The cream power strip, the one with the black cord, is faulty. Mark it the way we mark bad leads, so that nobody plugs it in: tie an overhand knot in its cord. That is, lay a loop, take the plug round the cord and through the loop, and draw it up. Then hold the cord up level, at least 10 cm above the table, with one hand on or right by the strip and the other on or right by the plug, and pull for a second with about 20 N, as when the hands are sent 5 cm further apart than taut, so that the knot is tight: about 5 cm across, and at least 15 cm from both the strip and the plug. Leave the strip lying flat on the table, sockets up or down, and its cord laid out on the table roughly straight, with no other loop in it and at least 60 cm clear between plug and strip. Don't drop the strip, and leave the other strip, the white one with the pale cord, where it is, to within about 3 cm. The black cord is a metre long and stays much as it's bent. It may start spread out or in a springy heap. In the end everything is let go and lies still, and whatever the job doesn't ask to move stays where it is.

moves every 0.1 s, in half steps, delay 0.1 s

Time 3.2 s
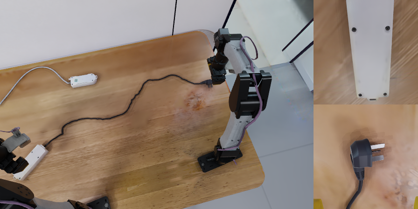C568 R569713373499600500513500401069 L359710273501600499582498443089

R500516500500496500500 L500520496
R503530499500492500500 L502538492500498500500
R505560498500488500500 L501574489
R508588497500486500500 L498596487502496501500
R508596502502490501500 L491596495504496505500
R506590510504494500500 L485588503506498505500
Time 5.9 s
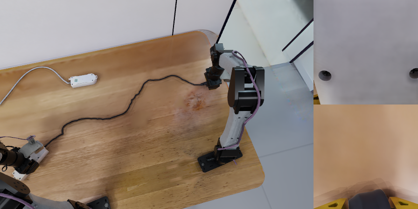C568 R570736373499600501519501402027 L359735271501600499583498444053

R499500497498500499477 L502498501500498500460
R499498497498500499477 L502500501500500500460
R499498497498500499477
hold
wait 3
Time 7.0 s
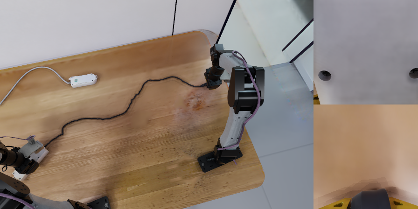C568 R570736372500600500519500402024 L359735271501600499583498444053

R503498504
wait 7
R503474504 L498482499
R503450504 L495466497
R540428505503496499490 L514460507500512500490
R579416505505492498490 L534456518500524500490
R622422501506488497490 L554456531504542502490
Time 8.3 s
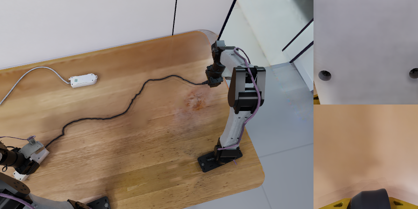C568 R572731374500600499519499402024 L361735270503600498582496443053

R643430498510484494490 L574460543504558505490
R647442500511478492490 L583466544505564503490
R641452502512472490490 L581472544505566503490
R640458508512470490490 L573474545505562503490
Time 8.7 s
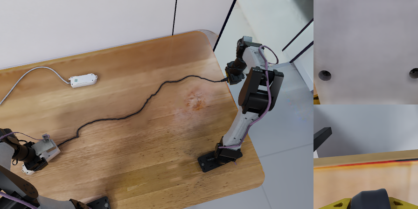C568 R596724374502600502520501402024 L373732275503600496564495423053

R642466513513470489490 L569474545507562504490
R644478519510472489490 L562474546509556505490
R644492519510472489490 L557476541509552505490
R641498529510476489490 L541476537509542505490
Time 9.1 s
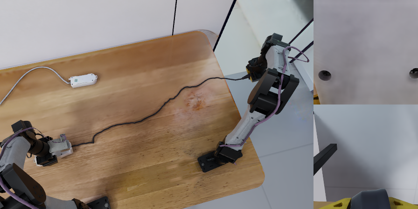C568 R621718376507599509528506404024 L386732280503600495537494407053

R641498538512478486490 L529476531509532505490
R639498555518482482490 L510480523509520505490
R638502564525486479490 L501482516509512505490
R625506563525490477490 L498500517508506506490
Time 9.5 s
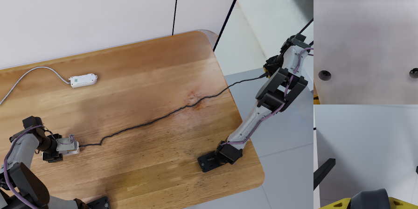C568 R643720380512599512535507407024 L392732283504600495522495403053

R617504561528492476490 L498516517507504508490
R586492552526494480490 L492510516506504510490
R565478548526496480490 L482502513506502510490
R522470532522498484490 L491500518504502509490
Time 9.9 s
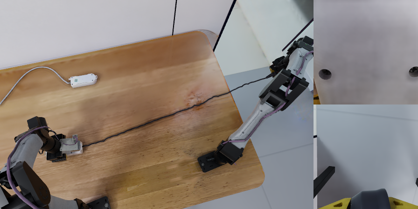C568 R653725383512598514538509408024 L395734284505600497520496402053

R487470516517500489490 L502500522504502509490
R489470517517500489490 L500498521504502509490
R497454519518500487490 L499496515503500506490
R505444530520500488490 L498496512
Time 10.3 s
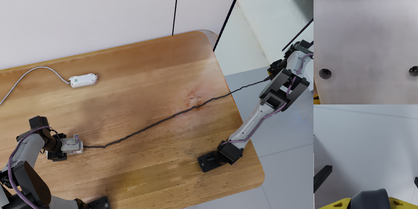C568 R652729381512598514538508408024 L395735285503600497519497402053

R504450527519500490490 L498496512
R504456522516500490490 L498496512
R505458521515500492490 L498496512
R505460521514500491490 L497496510
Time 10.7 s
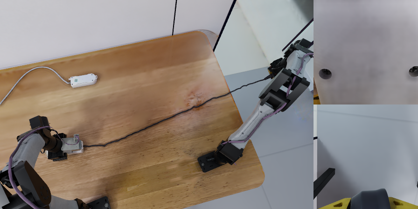C568 R652727382514598516538509408024 L395735285503600498520497402053

R502472517510500494490 L495496506
R502488510505500498490 L494496503
R503502504 L494496503
R504508500 L494496503
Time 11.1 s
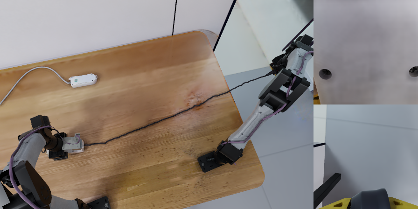C568 R652721384518596521539513409024 L396735286502600498520498402053

R502508501 L494496503
R502506501 L494496503
R502506501 L495496504
R502506501 L495496504
R500506500 L495496504
R500506500 L496498503
R502506501
R502506501
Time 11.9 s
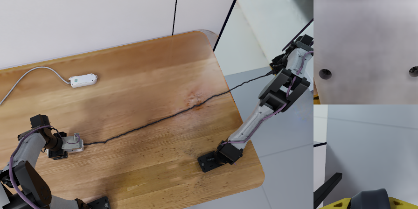C568 R652721385517596522539514409024 L396735287502600499520499402053

R502506501
R500506500
R501508498
R501508498
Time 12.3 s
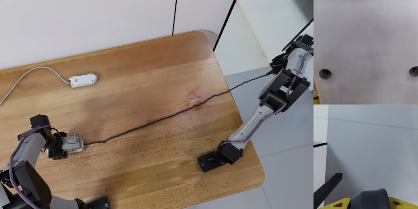C568 R652721385517596522539514409024 L396735287502600499520499402053

R501506498
hold
hold
hold
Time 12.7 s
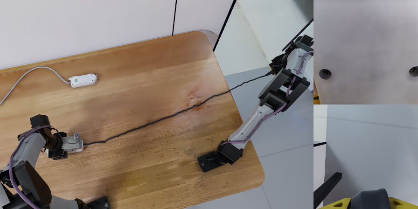C568 R652722385517596522539514409024 L395735287501600499520499402053

hold
R488498514497484496490 L501500498500500500528
R476496528495470493490 L501500498500500500528
R453494550488442489490 L501500498500500500524
R426496563481418485490
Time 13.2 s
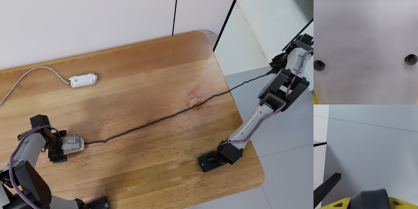C568 R652721387518596523545513412024 L395735287500600499520499402079

R406502563476402485490
R396508552472396485490
R394514535468394488490
R394516526466394487490
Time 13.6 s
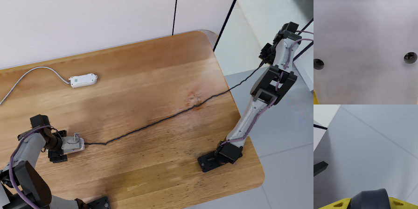C568 R640719401517595526580502440024 L395735287500600499520499402079

R388518520466392487490
R381516516468392488490
R375516511470390489490 L503488499
R373514506472390490490 L503476499
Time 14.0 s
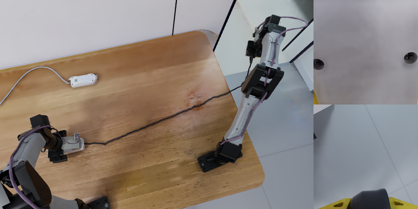C568 R623719409513596524599490487024 L395735287500600499520499402079

R373514497472390490490 L503454499
R371514491473390491490 L501434503
R365516481475390491490 L501422503
R360518474479390493490 L504422497
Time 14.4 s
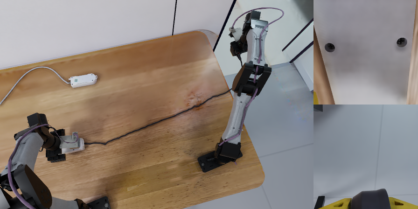C568 R604719412508597521590484540024 L395729287500600499520500402079

R350522462480390494490 L509426491
R344502461487390495490 L510426489497500494500
R337478466498392499490 L516426490501496485500
R333468469504394502490 L522426493506494476500
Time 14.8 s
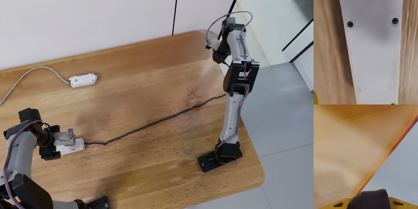C568 R582729408504599511556489582024 L394717288500600501520501402079

R334472458503402504490 L533428497511490461500
R338480451503410504490 L539430498517488450500
R342484440500422504490 L548434503523488440500
R344482432500430504490 L557436507525488434500
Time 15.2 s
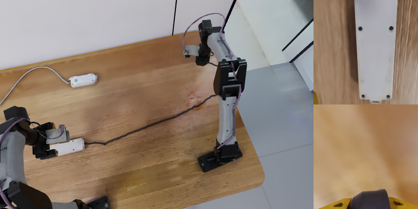C568 R556729403500599512512488599024 L396707289515599508526504404079

R344478427499442506490 L561436512527488431500
R346474424499450506490 L561438516528488429500
R349474418499458506490 L561440516527488426500
R352476416497462505490 L560444520527488424500
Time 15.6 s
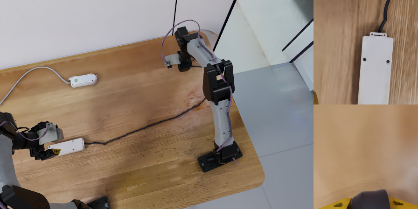C568 R531730394497599512481488597024 L402699290541589522536506407079

R357478411495464504490 L559448522524488420500
R359478411495464504490 L556450523522490419500
R361478411496462503490 L546454520519490429500
R362480410495458502490 L538456518514490439500
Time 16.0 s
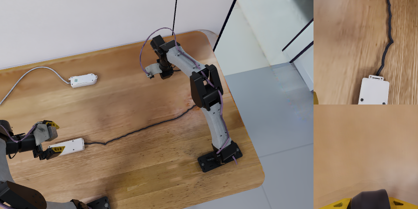C568 R506729383493599512461486591024 L409693292566568533542503409079

R370492398492452498490 L527466514509492457500
R384508385488448493490 L518476509507494470500
R401516367486440488490 L510486507504494480500
R409514360489436487490 L506490505501496485500
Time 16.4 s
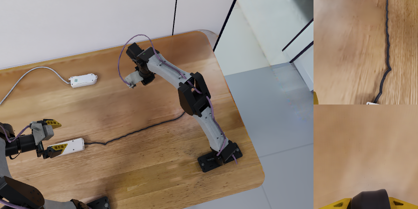C568 R481725371487598514440481578024 L412689293575554538545500411079

R416508354490430488490 L505494503498496486500
R421504350490426488490 L505496503498496487500
R432506345491422486490 L504498502498496487500
R444510340490420484490 L503498499497498492500
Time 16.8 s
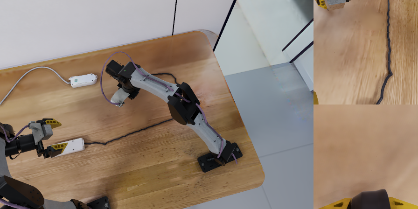C568 R464724351486599510417483552024 L412688294576551539546500411079

R464514332488420480490 L504498497497498494500
R477514328487420477490 L505498496
R506514325487422477490 L505498496
R528512325489424478490 L505500494
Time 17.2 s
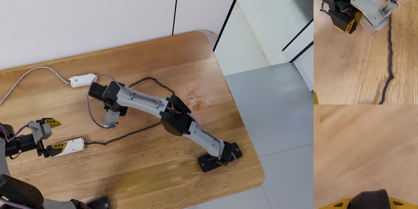C568 R453724327488599506402487516024 L412688294577550540547499412079

R561514329491432477490 L505500494
R575496336495438484490 L505500494
R571482352497450492490 L505500494
R565484367499458497490 L505500494
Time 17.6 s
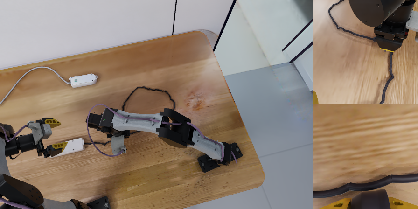C568 R460732303501600500401501485024 L412688294577549540547499412079

R555500400500470500490 L505498496
R551518425500480500490 L505498496
R541522452498488499490 L503498495
R534518466498492499490 L505498496
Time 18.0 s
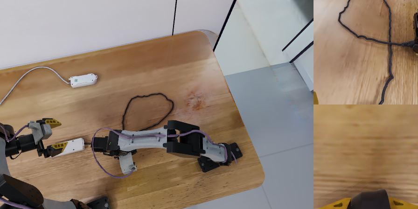C568 R467734283501600502406502466024 L412688294577549540547499412079

R528506476 L505498496
R528504476495498497490 L505498496
R528502476494498495490 L503498495
R528500476492498494490 L505498496
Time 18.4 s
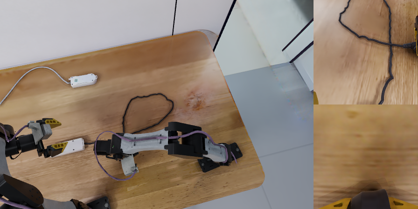C568 R468735283498600504406500466024 L412688294577549540547499412079

R530500477491496491490 L505498496
R530500477491496491490 L505498496
R529500479491496491490 L503498495
R529500479491496491490 L503498495
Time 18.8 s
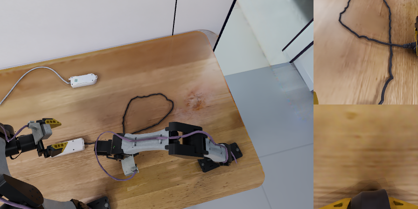C568 R468735283497600504406499466024 L412688294577549540547499412079

R524500483493498492490 L503498495
R520502488493498492490 L505498496
R515502492495500493490 L505498496
R514504496497500494490 L505498496
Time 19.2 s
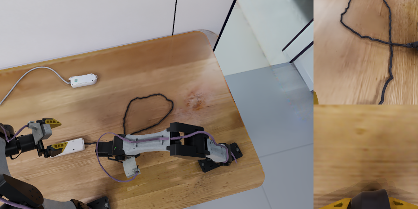C568 R470735281498600502407499464024 L412688294577549540547499412079

R511502497 L502498496
R507502499 L502498496
R503502504 L502498496
R498502508 L502498496
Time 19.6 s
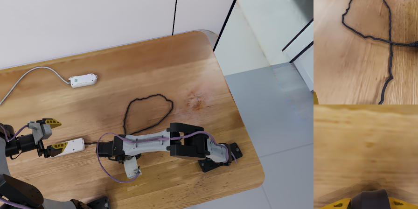C568 R472735279502600499407501464024 L412688294577549540547498412079

R494502511 L504498497
R492500511505500503490 L502498496
R492500511505500503490 L502498496
R490500511505500503490 L502498496
R490500511505500503490 L504498497
R490500511505500503490 L504498497
R491500509 L502498496
R491500509 L502498496
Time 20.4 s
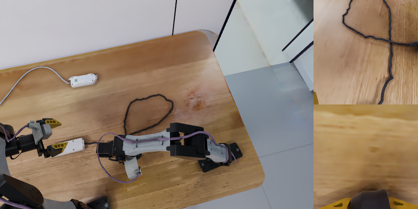C568 R472735279503600498407502464024 L412688294577549540547498412079

R490500506 L502498496
R491500504 L504498497
R491500500 L504498497
R494500499 L502498496
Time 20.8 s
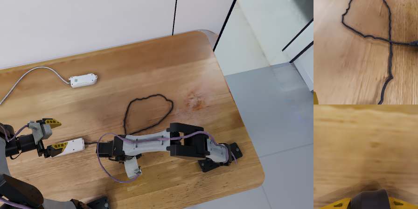C568 R472735280502600500407502464024 L412688294577549540547498412079

R496502500 L502498496
L502496496
L504496497
L504496497
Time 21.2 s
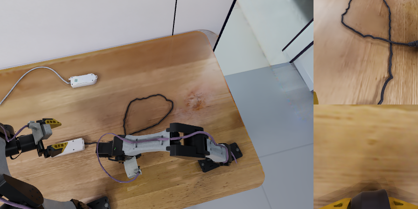C568 R471735280502600501407502464024 L412688294577550540547498412079

L504496497
L502496496
R499498497499500502540 L502496496498500499475
R501500498499500502540 L505498496498500499475
R501498498500500500536 L505498496497500496487
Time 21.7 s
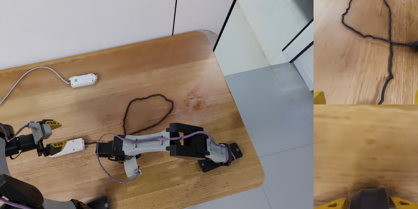C568 R471735280501600501407501464046 L412688294577550540547499412062

R503500499500500500507 L505498496
R504500500 L505498496
R504500500 L505498496
R504500500 L505498496
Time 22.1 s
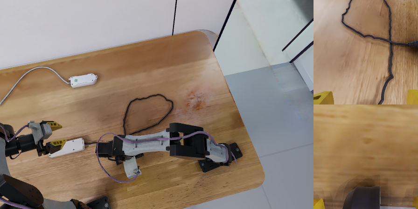C568 R471735280501600501407501464067 L412688294577550540547499412055

R505500498 L505498496
R504500500 L505498496
R504500500 L505498496
R503474499 L505498496
R503448499 L505498496
R511408510500514500500 L505498496
R517368523499528502500 L505498496
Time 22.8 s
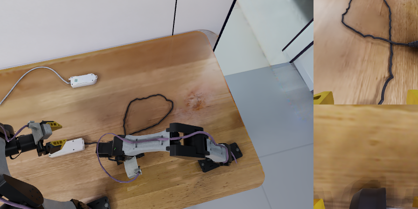C568 R472734280503600501407503464067 L412688294577550540547499412055

R547374552500572504500 L505498496
R579398582499614502500 L505498496
R604440595497644496500 L505498496
R607470592497658494500 L505498496
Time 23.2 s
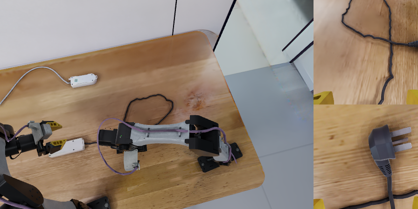C568 R478717289498600501400498497067 L412688294577550540547499412055

R586486572497662494500 L520504488503508508500
R566486559498666499500 L534510482509514521500
R546486549500668500500 L556520471521528542500
R540488544501668503500 L569524471535540566500
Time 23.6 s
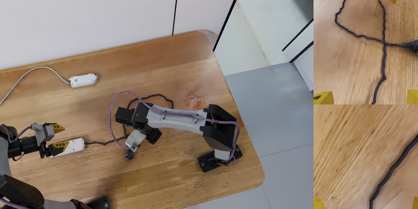C568 R492715302502600500428502569067 L417689291579550536544495410055

R535488541501670503500 L566536482549550582500
R535490541501672503500 L552548500558556591500
R527488539503672504500 L540556519558558591500
R523490537503672504500 L535558532559560590500
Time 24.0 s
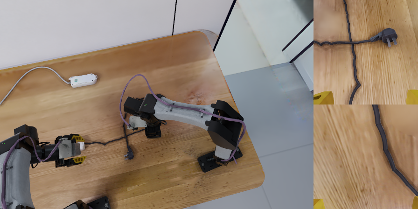C568 R498715309503600499501501600067 L435693279572567520515513402055

R521490534504672505500 L533554544557562584500
R519492533504674505500 L535548554557564580500
R516492531504674505500 L539544563554564574500
R509492530506674505500 L545542569550562569500
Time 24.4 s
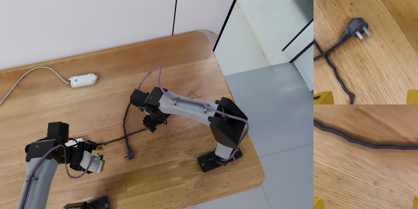C568 R503716315503600498574499567067 L447702273551586503469522408055

R507494526506674505500 L551540574546560563500
R504494522506674505500 L557540580540558557500
R501496519506676505500 L566538589535554550500
R500496518506676505500 L578532597533552544500
